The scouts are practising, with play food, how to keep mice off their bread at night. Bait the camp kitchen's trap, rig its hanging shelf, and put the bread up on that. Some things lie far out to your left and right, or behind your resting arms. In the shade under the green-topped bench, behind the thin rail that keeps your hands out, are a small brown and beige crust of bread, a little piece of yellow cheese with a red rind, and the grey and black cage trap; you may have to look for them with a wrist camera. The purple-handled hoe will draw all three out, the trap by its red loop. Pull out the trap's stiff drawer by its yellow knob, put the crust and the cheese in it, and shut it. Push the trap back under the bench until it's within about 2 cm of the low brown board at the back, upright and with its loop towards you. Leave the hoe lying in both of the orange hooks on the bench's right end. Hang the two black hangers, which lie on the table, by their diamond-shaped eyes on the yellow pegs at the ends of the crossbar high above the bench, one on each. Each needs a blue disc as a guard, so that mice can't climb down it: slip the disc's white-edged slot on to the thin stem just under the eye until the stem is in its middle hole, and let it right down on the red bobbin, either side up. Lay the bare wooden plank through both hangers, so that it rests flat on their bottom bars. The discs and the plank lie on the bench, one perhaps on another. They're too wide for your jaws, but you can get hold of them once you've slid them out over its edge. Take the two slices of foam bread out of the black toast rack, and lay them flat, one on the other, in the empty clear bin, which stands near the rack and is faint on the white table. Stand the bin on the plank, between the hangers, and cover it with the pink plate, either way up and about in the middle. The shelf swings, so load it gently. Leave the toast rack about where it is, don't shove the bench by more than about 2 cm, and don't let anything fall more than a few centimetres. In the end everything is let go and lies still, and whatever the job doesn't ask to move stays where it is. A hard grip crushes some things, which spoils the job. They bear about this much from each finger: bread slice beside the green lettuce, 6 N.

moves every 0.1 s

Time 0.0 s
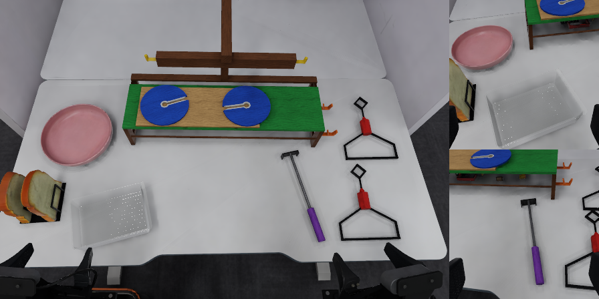C564 R565653271481552583598509517100 L426651272503550587599507492100

L494504509495496501460
L489508517489493503460
L478513530482489503460
L470516539477487503472
L463517544476488501484
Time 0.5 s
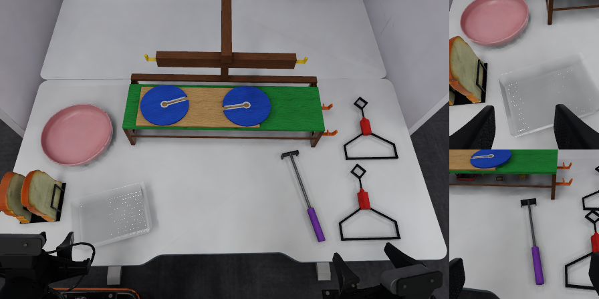C564 R565653271481552583598509517100 L419657281491569572599510502042

L458516545478489500495
L455515545481494497500
L455515545483497494500
L451517545484498492500
L448520545485498491500
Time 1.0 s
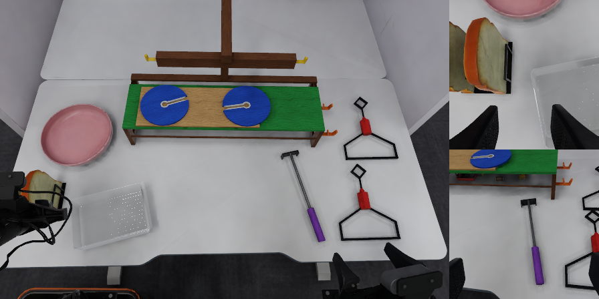C564 R565653271481552583598509517100 L401665298490588546599507509039

L450521541487499490500
L453520538489500490500
L465516528492501492500
L475512520495501493500
L489507510497501495500
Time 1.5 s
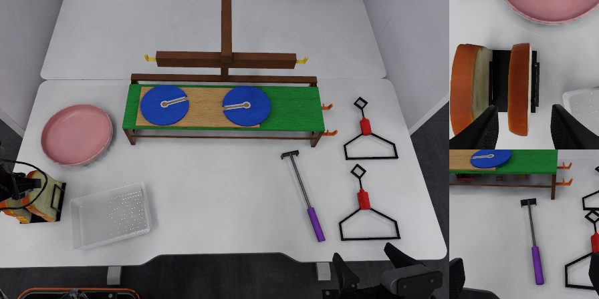C564 R565653271481552583598509517100 L385672310499594533600498509039

L496503505498500497500
L500501503
L501501502
hold
hold
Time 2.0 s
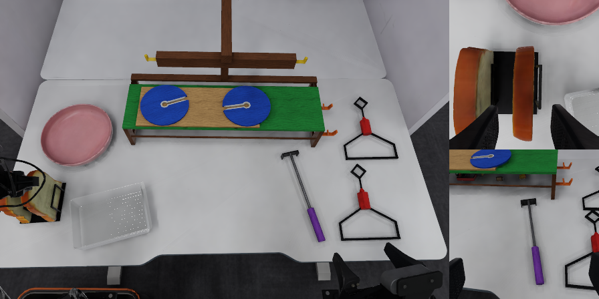C564 R565653271481552583598509517100 L385673311500595532600497509039

hold
hold
hold
hold
hold
L499507501501502499500
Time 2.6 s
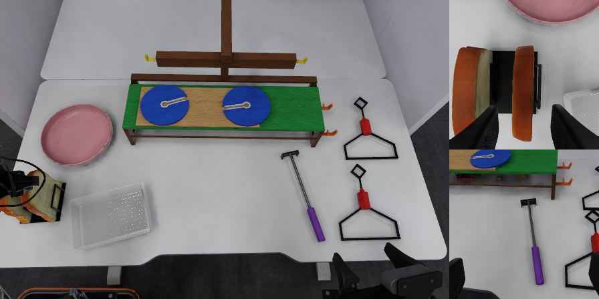C564 R565653271481552583598509517100 L385673311501595532600496509039

L499514502501503498500
L499522505501504499500
L498527507501503500500
L498525507
L499521507
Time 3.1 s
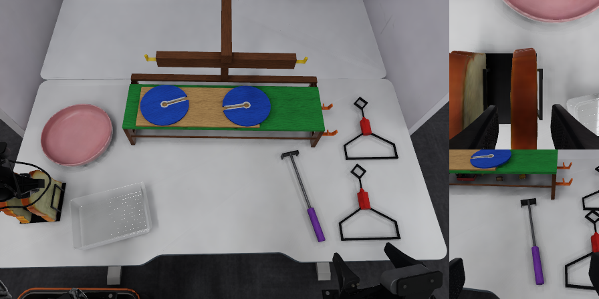C564 R565653271481552583598509517100 L384680313504595532600494506039

L499513504
L500507503
L501503501500501501495
L501502501500501501495
L501502500500501500495
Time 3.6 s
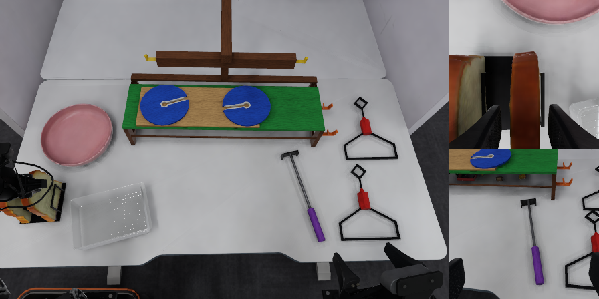C564 R565653271481552583598509517100 L384683314504595532600494506034

L500502500500501501495
L500502500500501501495
L500501500500500500495
L500501500500500500495
L500501500500500500495
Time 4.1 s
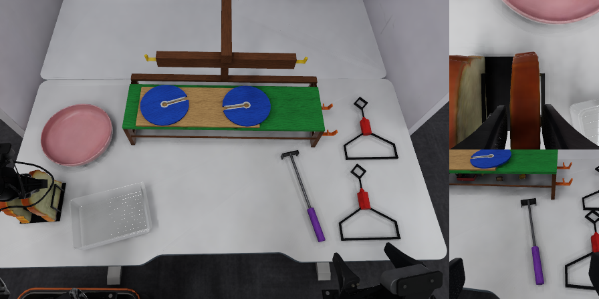C564 R565653271481552583598509517100 L384683314504595532600494506025

hold
hold
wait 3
L500500500500500500495
L500500500500500500495
L500500500500500500495
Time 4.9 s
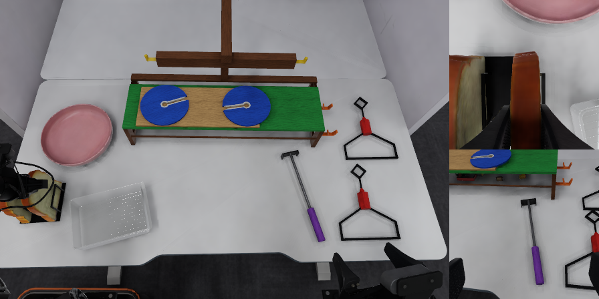C564 R565653271481552583598509517100 L384684314503595532600494506019

hold
hold
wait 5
L500490500
L500480499
L499464499
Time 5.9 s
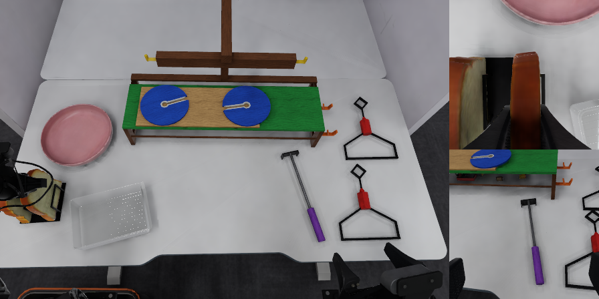C564 R565653271481552583598509517100 L384682314504595532600494506016

L499450498
L512447496501497500500
L526451493501494498500
L548467490501491495500
L563480489501489492500
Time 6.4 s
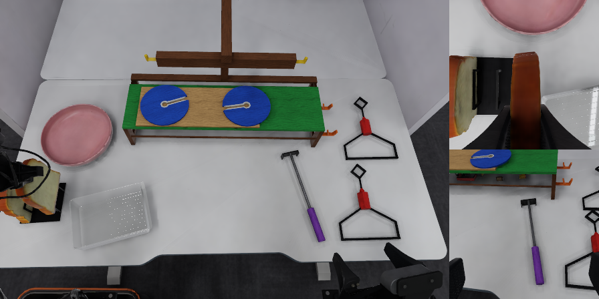C564 R565653271481552583598509517100 L394665313505594534599491511016

L572492487501489489500
L575498486501490487500
L574500487502491486500
L573499490504492486500
L564504493504492487500
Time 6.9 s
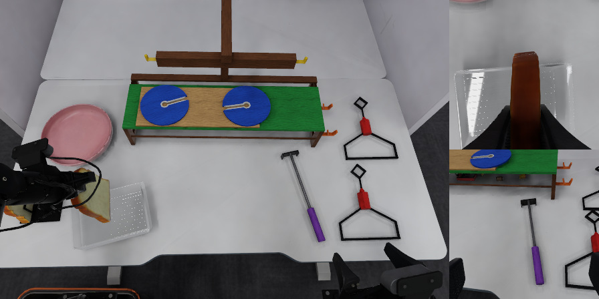C564 R565653271481552583598509517100 L424666307517592534595475520016

L556508495504493489500
L540508497504494492500
L528505499504496494500
L514500501504497496500
L506497502503498498500
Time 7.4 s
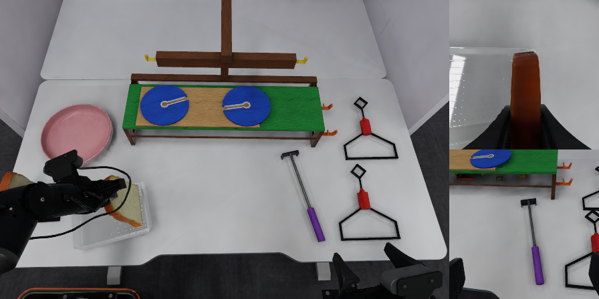C564 R565653271481552583598509517100 L438670305523590537591466524016

L502495502503498499500
L501494502
L500495502
L500495501
L499496501
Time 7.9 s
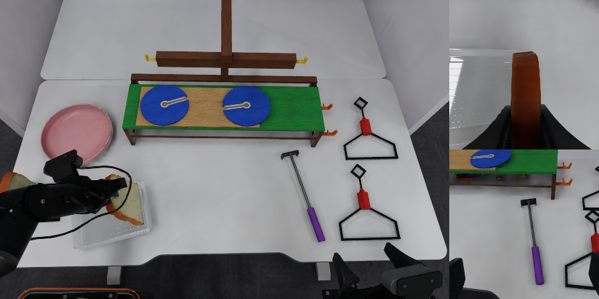C564 R565653271481552583598509517100 L439669305524589539590465525016

L500498501
L499499500
hold
hold
hold
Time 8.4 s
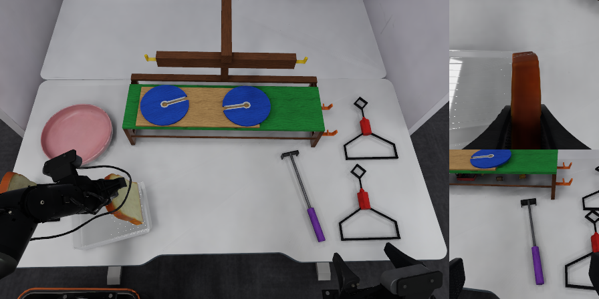C564 R565653271481552583598509517100 L439669305524589540590465525016

hold
L499508500
L498516500500500499500
L498526500
L498532501500500497500
L499532502
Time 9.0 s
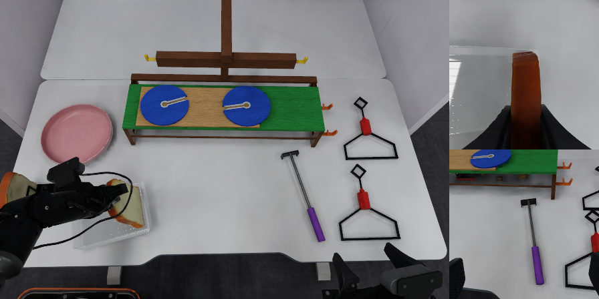C564 R565653271481552583598509517100 L438677305525588540590464525016

L499529502
L499523503
L499519502
L500512502
L500507501
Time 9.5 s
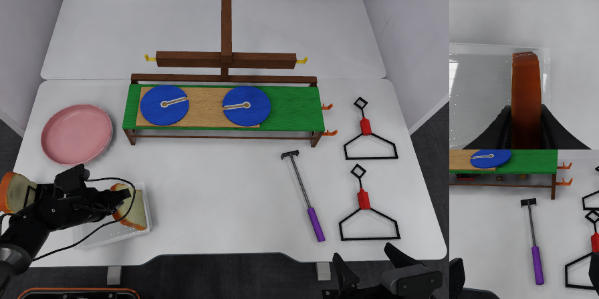C564 R565653271481552583598509517100 L438684305526588540590463524016

L500504501499500499516
L500503500499500499516
L500504500499500499509
L501504499
L501503499
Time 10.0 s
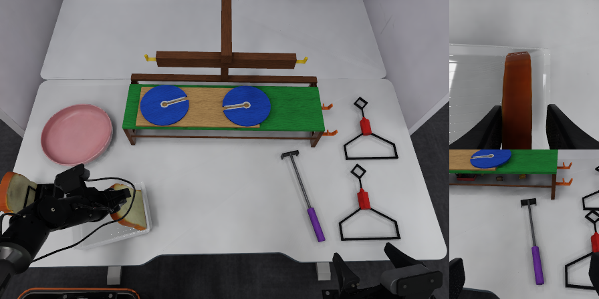C564 R565653271481552583598509517100 L438684305526588540589462524032

hold
L492508499499500501536
L484514499499500502536
L479525497499500503535
L479531495499501504517
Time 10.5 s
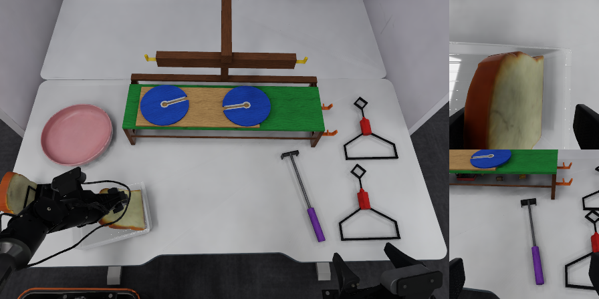C564 R565653271481552583598509517100 L433690304525589539590464525077

L481536495500501504507
L483537495500501504500
L488532497500501503500
L492526498
L497515500
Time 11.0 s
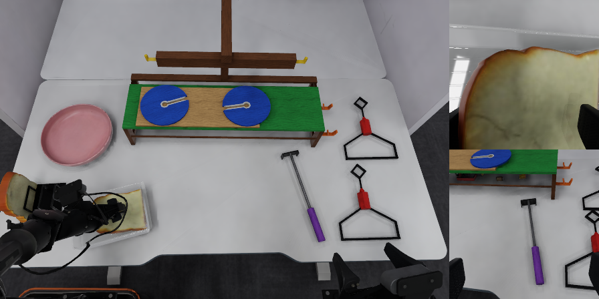C564 R565653271481552583598509517100 L428703303522590538591468525080

L499506500
L496493499501500501500
L493485497
L494467498
L498453500
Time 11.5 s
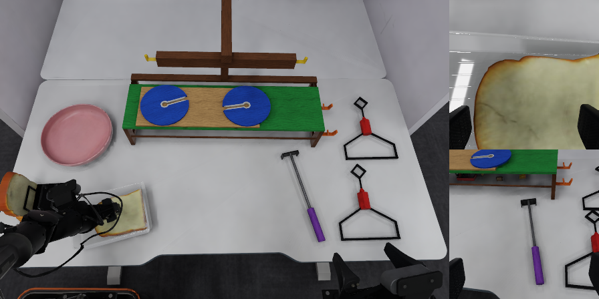C564 R565653271481552583598509517100 L425699303520590539592469525080

L488447501500502502500
L475448501498503506500
L455453502498505511500
L440457504498506515500
L432460504497507517495
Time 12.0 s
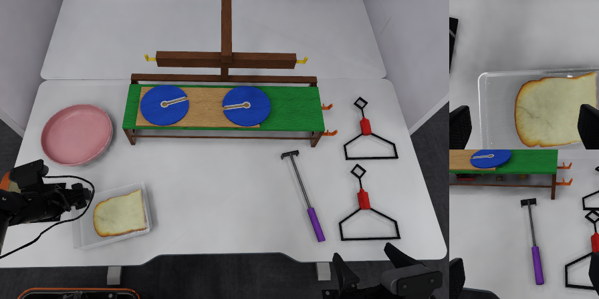C564 R565653271481552583598509517100 L410680306511592538596480521079

L430462504497508518495
L429468503495509517495
L428473503495509516495
L435488503495507511495
L442501503495506507495
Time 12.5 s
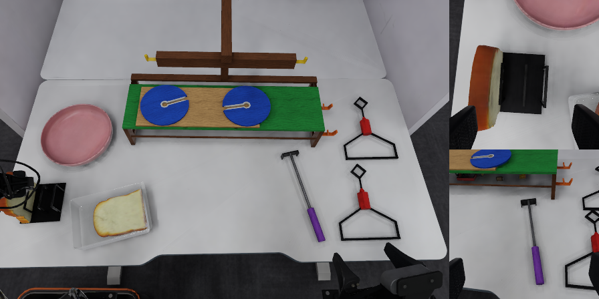C564 R565653271481552583598509517100 L380670310495593535599500513070

L460509501495505503495
L473510500496504502495
L487504500498502501495
L494500500499501501495
L497497500500501501495
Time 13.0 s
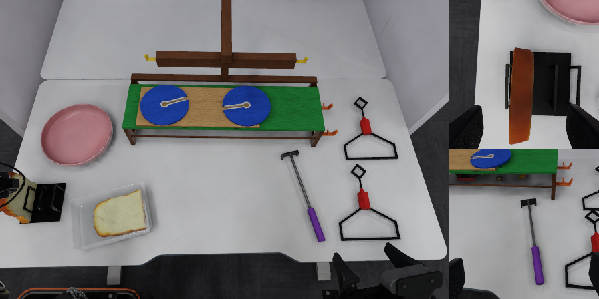C564 R565653271481552583598509517100 L372674310496595532600501509061

L497496500500501501495
L497496500500500501495
L498496500500500501495
L499497500500500501495
L500498499499500500495
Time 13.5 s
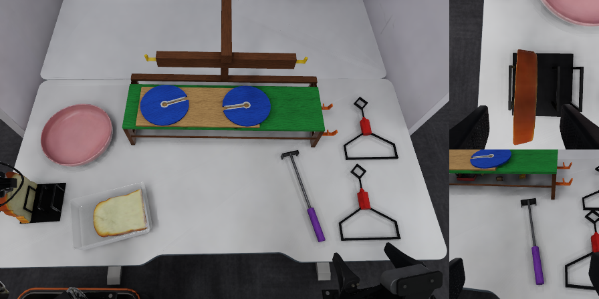C564 R565653271481552583598509517100 L372673311495595532600502509053

L500498499499500500495
L501499499500500500495
L501500500500500500495
L501500500500500500495
L501500500500500500495
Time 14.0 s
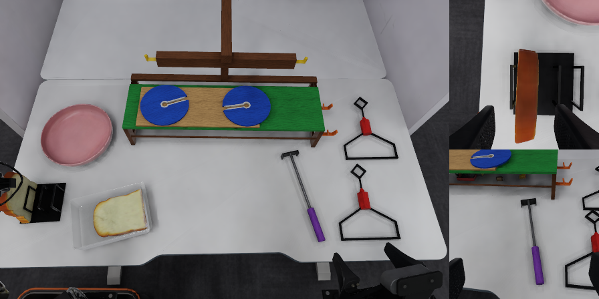C564 R565653271481552583598509517100 L371673311495595532600503508043

L501500500500500500495
hold
hold
hold
hold
L501508501500502500500
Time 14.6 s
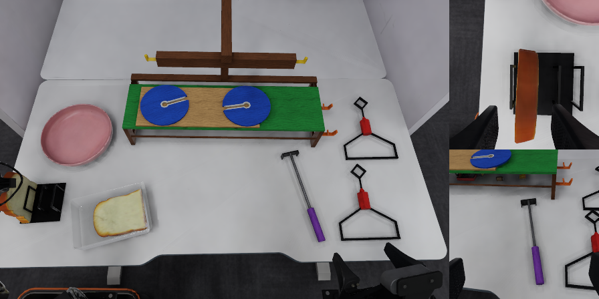C564 R565653271481552583598509517100 L371673310495595532600503508040

L501515502500504500500
L499522505500505501500
L498527509500504501500
L498525510
L498522510
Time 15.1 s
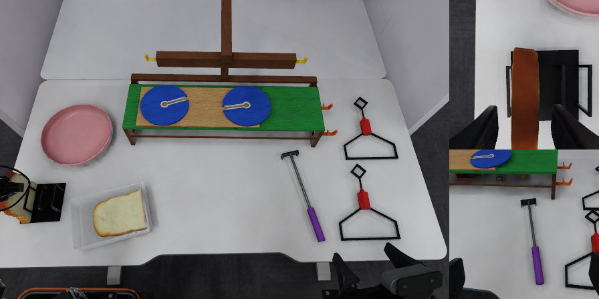C564 R565653271481552583598509517100 L371681311495595531600503505040

L499514507
L499508505
L500504504501501500495
L500503504501501500495
L500503503501501500495
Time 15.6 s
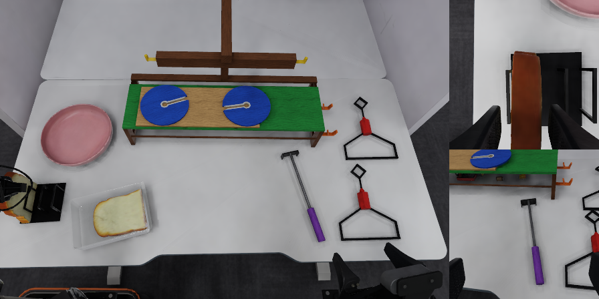C564 R565653271481552583598509517100 L371683312495595531600504505035

L500503503501501500495
L500503502501501499495
L500502502500500499495
L500501501500500500495
L499499500500500500495
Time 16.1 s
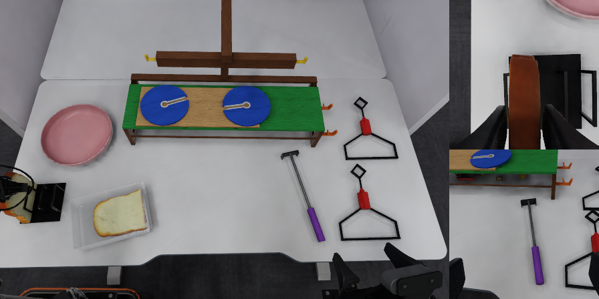C564 R565653271481552583598509517100 L371684313496595532600503504026

hold
hold
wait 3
L500499500500500500495
L500499500500500500495
L501500500500500500495
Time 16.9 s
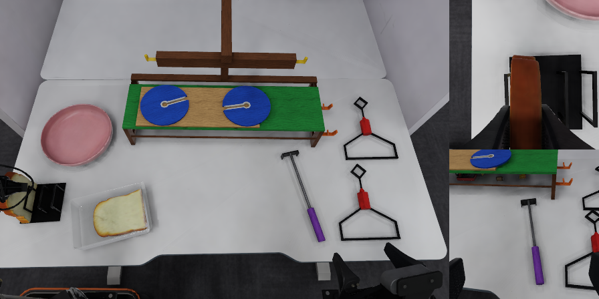C564 R565653271481552583598509517100 L371684313496595532600503504019

L501500500500500500495
hold
hold
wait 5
L501488499
L501477499
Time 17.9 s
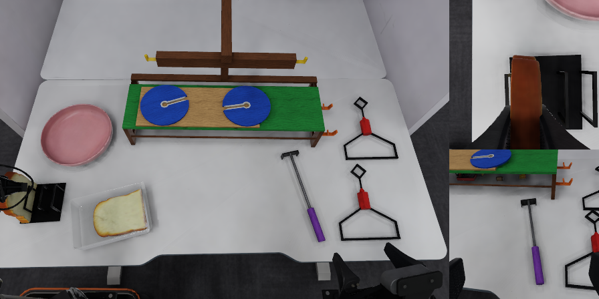C564 R565653271481552583598509517100 L371683313496595532600503504016

L503459499
L504446499
L526449497501497497500
L546457495501494494500
L568475493501492490500
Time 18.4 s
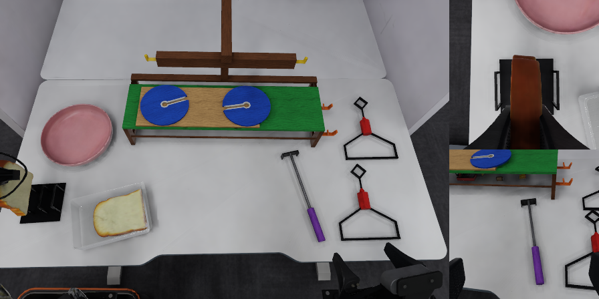C564 R565653271481552583598509517100 L380664313498594533600500506015

L578487492501490488500
L584498490501490486500
L585501491502489484500
L584504491502489483500
L584505493503490483500
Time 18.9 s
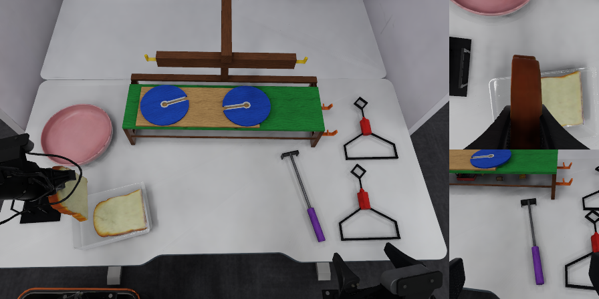C564 R565653271481552583598509517100 L415663308512593534597481517015

L575510495504491484500
L567514496504492486500
L549514498504493489500
L535511500504494492500
L518505503503496496500
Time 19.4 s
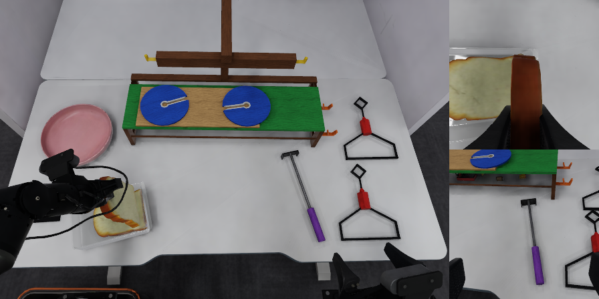C564 R565653271481552583598509517100 L437669304523590536591467524015

L507500504503497498500
L502498503502498499500
L500498503
L500499502
L500499502
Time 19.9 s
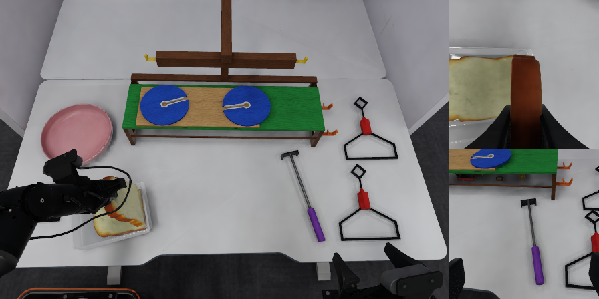C564 R565653271481552583598509517100 L439669305523590538591466525015

L500499502
hold
hold
hold
hold
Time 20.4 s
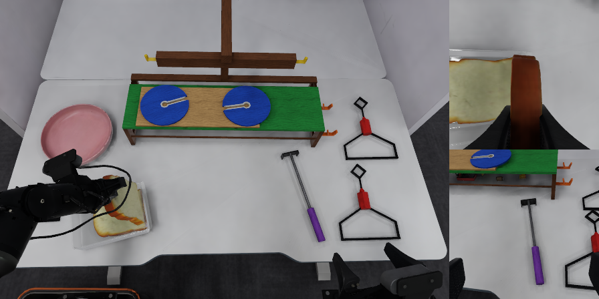C564 R565653271481552583598509517100 L439669305523589539590465525015

R500511506494499499460 L499508500501500499500
R501522512489497498460 L498517500501500498500
R501542523479496496460 L497523500
R502555531473495493476 L496525501501501498500
R502563534470496491489 L497523502
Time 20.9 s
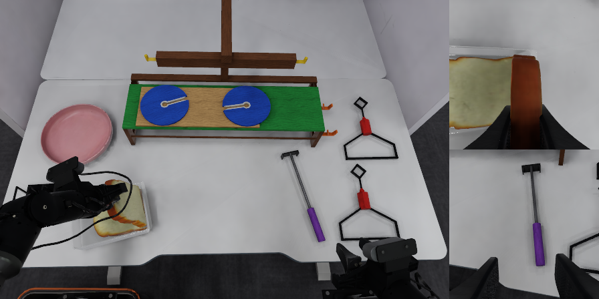C564 R565667277479572566597511520043 L438675305526588540589463524015

R501564533471497489500 L498520502
R500560531475498489500 L499513501
R498556529479498488500 L499507501
R498553527482498489500 L499504501499500500517
R498553525483498490500 L499504500499500500517
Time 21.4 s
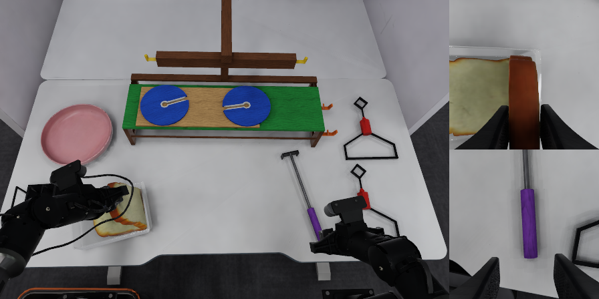C564 R565692288489594533598505519042 L438679305526587541589462524027

R498543519489498493500 L490510500499500501540
R498533516495499496500 L482517499498500501537
R498516512 L478528497498500503536
R499508507 L479534495498501504518
R500503502 L481539494498501504507
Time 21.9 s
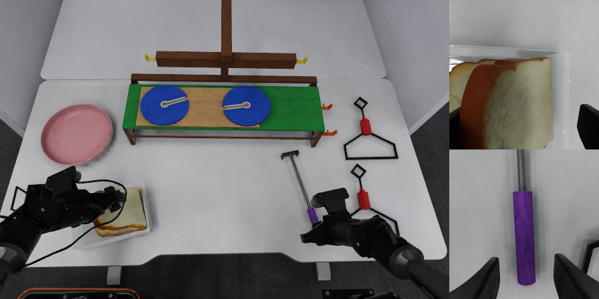C564 R564702292493597525598502520042 L432687304524589540590465525080

R500502501 L483540494498501504500
R500502500 L487535496499501503500
R500502500 L491529497499501503500
L495518499
L498509499
